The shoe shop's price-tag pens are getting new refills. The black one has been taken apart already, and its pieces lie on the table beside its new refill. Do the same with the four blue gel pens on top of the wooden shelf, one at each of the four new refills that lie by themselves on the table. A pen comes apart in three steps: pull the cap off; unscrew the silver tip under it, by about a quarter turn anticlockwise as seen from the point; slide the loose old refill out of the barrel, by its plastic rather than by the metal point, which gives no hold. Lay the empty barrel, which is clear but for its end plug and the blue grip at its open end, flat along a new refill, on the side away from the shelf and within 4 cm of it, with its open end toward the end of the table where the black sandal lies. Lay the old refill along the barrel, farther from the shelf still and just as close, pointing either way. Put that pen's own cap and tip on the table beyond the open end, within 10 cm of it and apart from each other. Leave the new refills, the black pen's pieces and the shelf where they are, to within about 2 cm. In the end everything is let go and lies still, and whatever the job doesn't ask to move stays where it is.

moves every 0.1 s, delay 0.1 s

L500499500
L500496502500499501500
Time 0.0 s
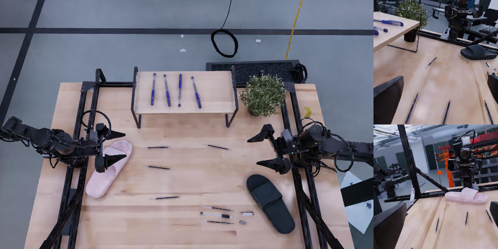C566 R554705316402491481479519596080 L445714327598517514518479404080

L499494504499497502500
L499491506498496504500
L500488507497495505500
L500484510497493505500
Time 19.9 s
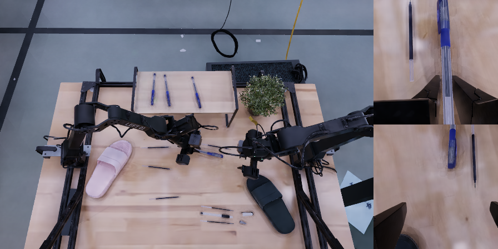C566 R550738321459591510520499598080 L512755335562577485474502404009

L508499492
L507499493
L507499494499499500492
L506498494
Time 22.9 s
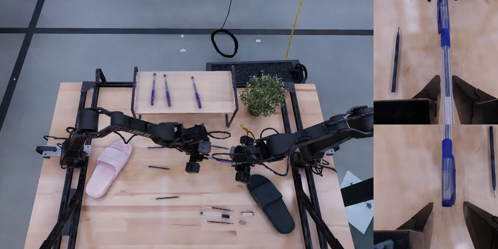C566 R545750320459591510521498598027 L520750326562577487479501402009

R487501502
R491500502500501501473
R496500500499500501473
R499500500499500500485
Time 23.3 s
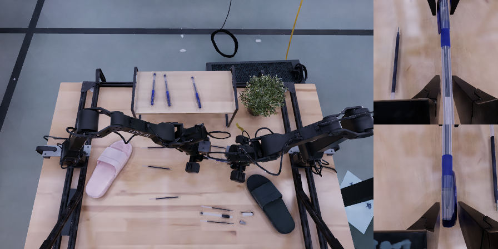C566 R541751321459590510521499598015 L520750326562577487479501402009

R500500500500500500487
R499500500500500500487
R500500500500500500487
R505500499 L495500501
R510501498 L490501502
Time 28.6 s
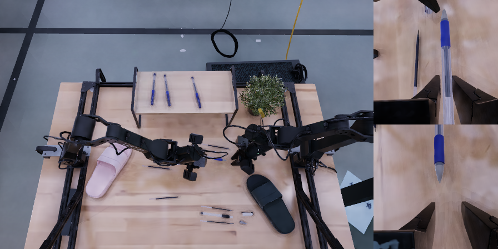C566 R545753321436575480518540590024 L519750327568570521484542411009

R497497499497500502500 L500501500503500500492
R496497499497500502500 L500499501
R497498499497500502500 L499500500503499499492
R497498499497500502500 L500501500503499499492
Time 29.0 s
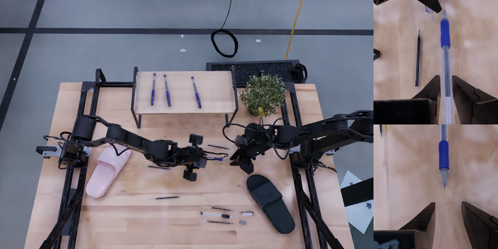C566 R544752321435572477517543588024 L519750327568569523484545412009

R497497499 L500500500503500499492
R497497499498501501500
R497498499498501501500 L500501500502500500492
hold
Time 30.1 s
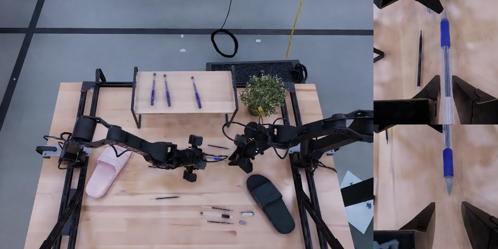C566 R542751321432569475517548586024 L519750327569567526485549414009

R488501501
R489501501
R491500501
R493499501
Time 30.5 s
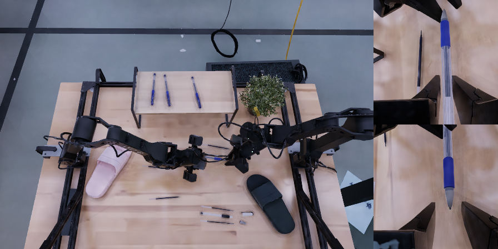C566 R539752321433570475517548586024 L519750327569567526485549414009

R496499501
R498499501
R499500500500500501476
R499499500500500501476
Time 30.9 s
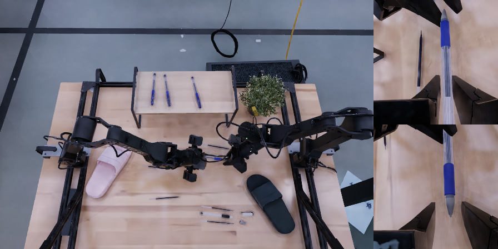C566 R537752321433569475517548586019 L519750327569567526485549414009

R500500500500500500487
R499499501500500500493
R499499501508500499493 L500500500492500501492
R500500501516500497493 L500500499484501503492
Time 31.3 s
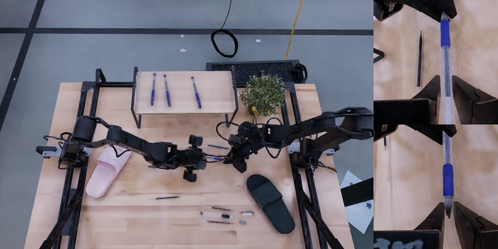C566 R537752321433570476517547587008 L519750327569568525484548414009

R500500500521501497493 L500499500480501504492
R500500501521501497493 L500499499479501504492
R500500501520501497493 L499500499480501504492
R500499502520501496493 L499500500480501503492
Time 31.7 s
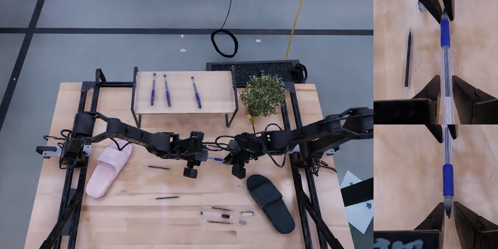C566 R537752322436577496519521596008 L519750326565575505482522404009

R501500501521501496493 L499500500480501503492
R500499501521500497493 L500500500479500504492
R500500501520500496493 L500500499479501504492
R500499501520501496493 L500500499480501504492
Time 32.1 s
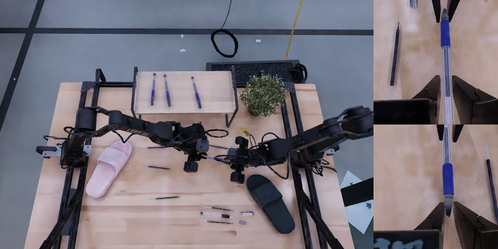C566 R537752322441578519519491598008 L519750326562577482481493402009

R500499501520501497493 L500500500480501504492
R501500501521500497493 L500499501480500504492
R500499501520500497493 L499500500479500504492
R499499500520500497493 L500500500480500504492
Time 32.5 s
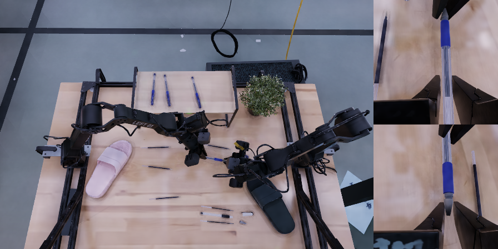C566 R538752323445573540518463591008 L518750326557572461481465408009

R504500499512501498493 L500499501488500502492
R509500498504500499493 L500500501496500501492
R511500497
R511500497
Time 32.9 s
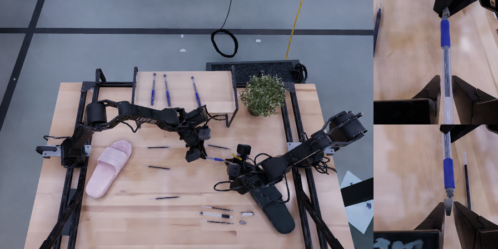C566 R540752322446568550516450585008 L519750326555567451483452414009

R511505499493501498493 L500500501505500499492
R512509499486501496493 L500500500509500498492
R508506500489501497493 L499500500507500499492
R509504499489501497493 L500500501508499499492
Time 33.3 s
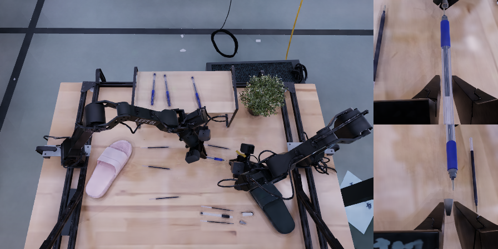C566 R544753322449573544516458589008 L519750326556570455482457411009

R512504501486501497493 L500499501509499498492
R509503501489501498493 L499500500507500499492
R510502500489500497493 L500499500507500499492
R512501501486501496493 L500499501510499498492
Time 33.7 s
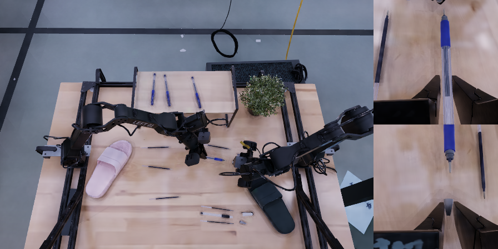C566 R548754322452582532517474595008 L519750326557573463482468407009

R510502501489501497493 L500500500507499498492
R510503500489500497493 L499500500507500498492
R512504501486501497493 L500499501509500498492
R509504501489501497493 L500500500507500499492
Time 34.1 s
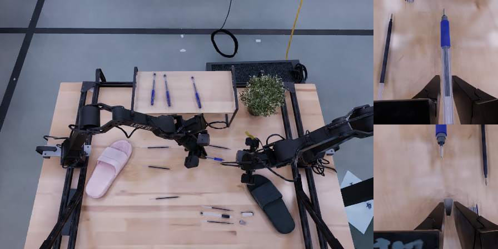C566 R552755322456588518518489598008 L518750326560575472481479404009

R506508500494500498493 L500500501508499499492
R504511501497500499493 L499499501509500498492
R503511501 L499500501512499498492
R501508500 L500500501512499498492
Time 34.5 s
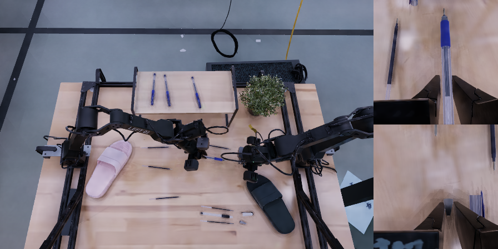C566 R554758322458590509519498598008 L519750326561577482481492402009

R501504500500500500514 L500500500507500499492
R501501500500500500512
R500498500500500500510
R500496500
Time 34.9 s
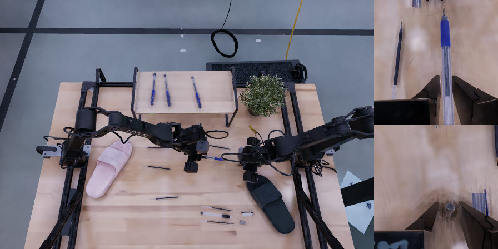C566 R555759322459591509519499598018 L519750327563577489481501402009

R497491500
R495488499
R496492500
R494495499
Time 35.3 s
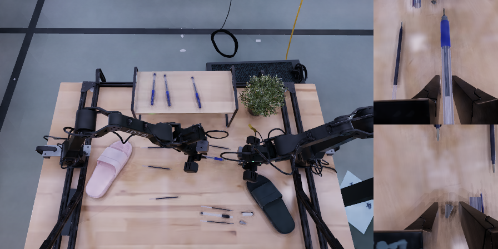C566 R554756322459591509519499598018 L519750327563577489481501402009

R492495498
R491495499
R492497499
R492498499
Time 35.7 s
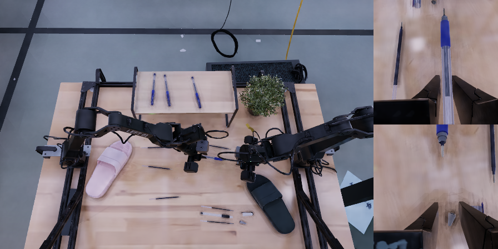C566 R551755322458590509519499598018 L519750327563577489481501402009

R492498499
R494499499
R494498499
R494498499
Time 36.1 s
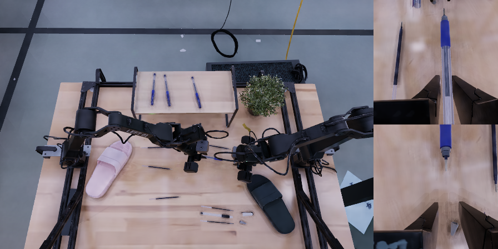C566 R548754321459591509519499598018 L519750327563577489481501402009

R495498500
R496498500
R496499499
R495499499
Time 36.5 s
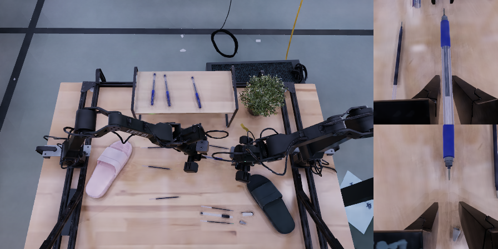C566 R546753321459591509519499598018 L519750327563577489481501402009

R497499500
R497498500
R497498500
R497497500
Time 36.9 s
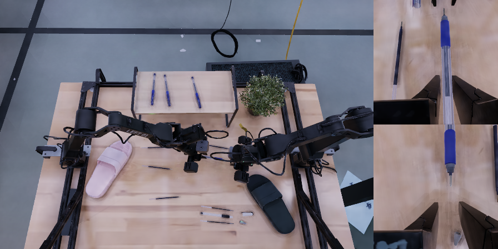C566 R545753321459591509519499598018 L519750327563577489481501402009

R497497500
R497497500
R497498500
R497498500
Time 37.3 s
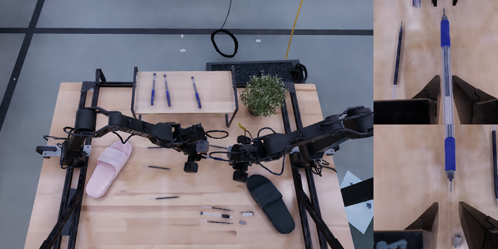C566 R543752321459591509519499598018 L519750327563577489481501402009

R497497500
R499498500
hold
hold
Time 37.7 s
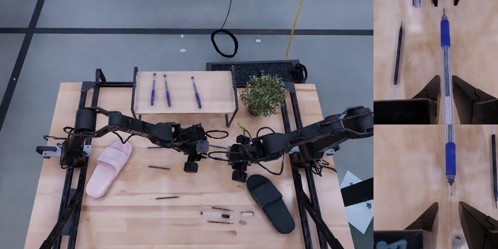C566 R543751321459591509519499598018 L519750327563577489481501402009

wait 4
R497501501
R494504503
R491503503
R491502502
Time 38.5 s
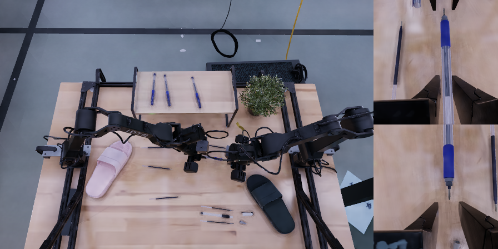C566 R542752322459591510519498598018 L519750327562577489481501402009

R493501501
R494500501
R496499501
hold
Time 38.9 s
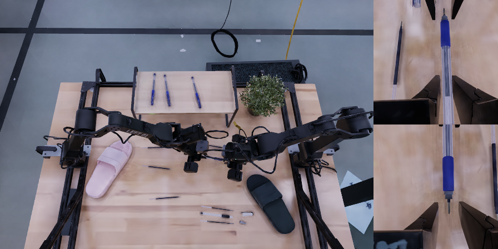C566 R539752323459591510519498598018 L519750327562577489481501402009

R499500499500500500482
R499500499500500500482
R499500500500500500491
hold
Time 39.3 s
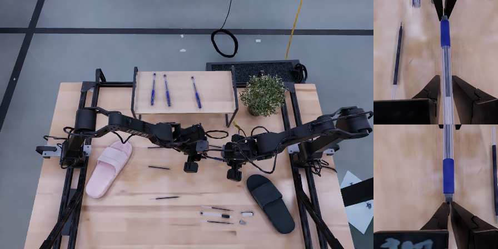C566 R538752323459591509519498598001 L519750327562577489481501402009

R502500499 L498501501
R504500499 L497499500
R509501499 L491500501
R513501498 L487501502
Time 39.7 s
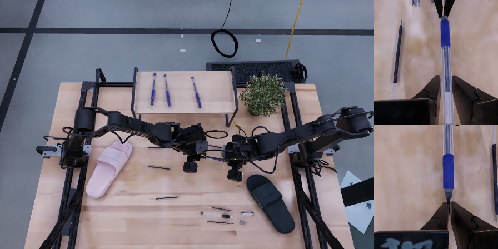C566 R539752322459591509519498598001 L517750327562577489481501402009

R511500498 L489502503
R512501498 L489500502
R513501498 L487500503
R515502498 L485501503
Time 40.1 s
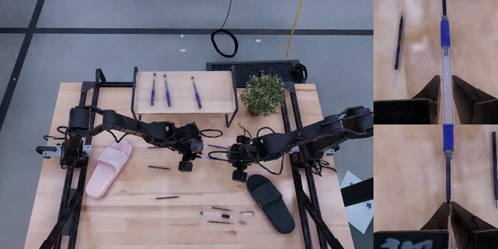C566 R544752321459591509519499598001 L513750328562577489481501402009

R511501498 L489501502
R511501498 L490501502
R513500498 L488501503
R516501498 L485501503
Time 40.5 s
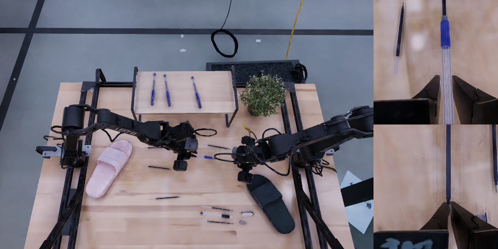C566 R549752320459591509519499598001 L508750328563577489481501402009

R510501499 L490501502
R507501499 L493501501
R506500499 L494500501
R504500497 L496500503
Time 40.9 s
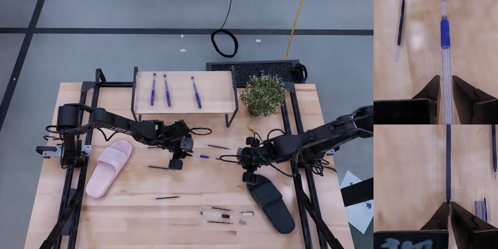C566 R552752320458591509519499598001 L504750329563577489481501402009

R502500495 L498500506
R499500494 L501500507
R496500495 L504500507
R494501499 L509501504
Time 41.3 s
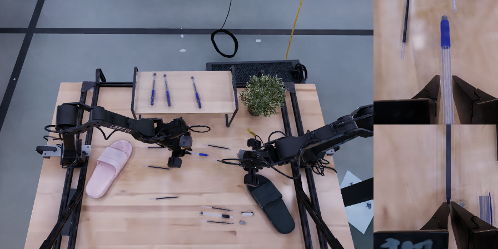C566 R553752318459591509519498598001 L504750331563577489482501402009

R495503503 L513503503
R496503505 L514503502
R496503505 L514502502
R496503505 L514502502
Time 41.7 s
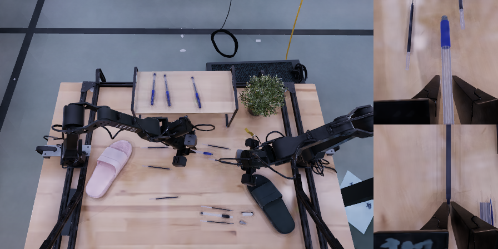C566 R551753319459591510519498598001 L509751333563577489482501402009

R496502505 L513503502
R496503505 L513503502
R496503506 L514503502500499500492
R496503505 L514502502
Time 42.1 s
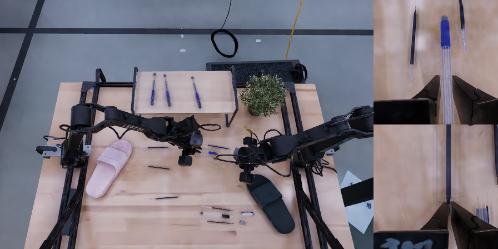C566 R550754321459591509519498598001 L514752333563577489482501402009

R495503505 L514503502
R495504505500499500500 L514502503
R495503504 L513503503
R496504504 L513503503
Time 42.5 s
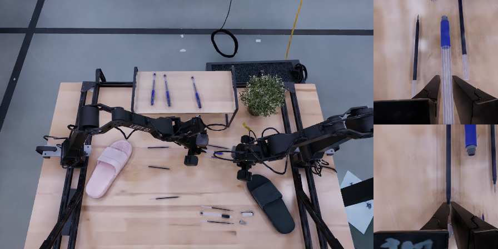C566 R548756323459591509518499598001 L520753334563577489482501402009

R496505504 L514505502
R496505504 L513504502
R497506503 L511507501
R497506502 L511508501
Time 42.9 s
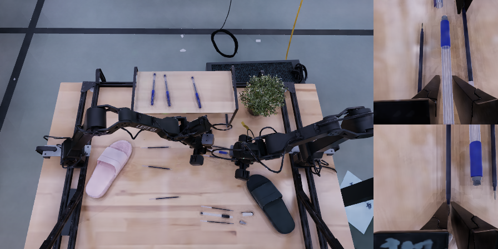C566 R546757324459591509518499598001 L525754335563577489482501402009

R497506501 L510510501
R498504501 L506505501
R500504501 L502505500
R500505500 L500506500
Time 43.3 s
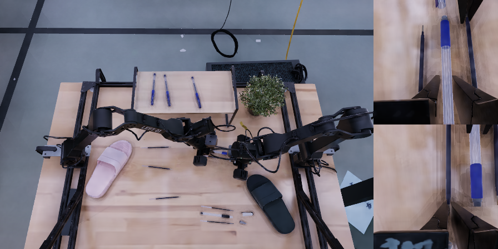C566 R545759325459591509518499598001 L528757335563577489482500402009

R501504500500500500514 L500505500500500500514
R501502500500500500513 L499502501500499501512
R501499500500500499510 L500498500500499500510
R501497501 L500495500
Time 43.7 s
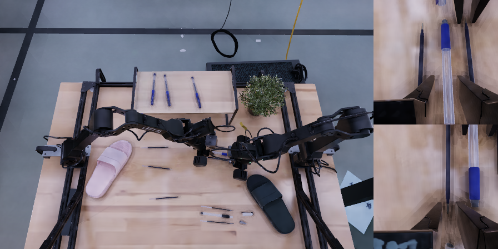C566 R545760324458590508518499598012 L528758335563577489482500402019

R502492500 L499493500
R504488500 L499491500
R505487499500500500514 L499490500500500500508
R506487499500500500514 L499489501500500500508
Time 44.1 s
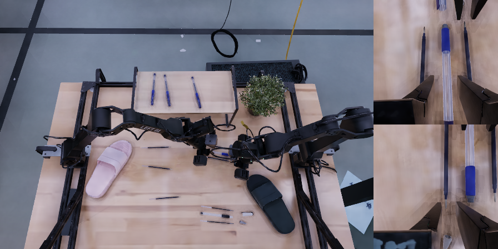C566 R546757324459591508518499598015 L527755335563577489483501402021

R507488499500500500509 L497490501500500501505
R507488499 L496490501
R504493500 L498494500
R501497500
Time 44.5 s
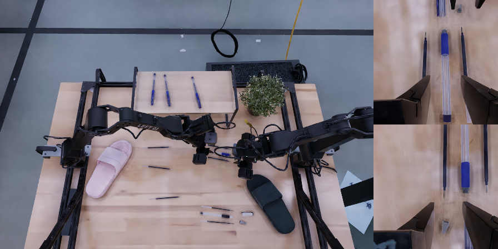C566 R549752324459591508518499598026 L527751335562577489483500402027

hold
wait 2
L500488500503502499500
L499460499509506497500
L496427497516510495500
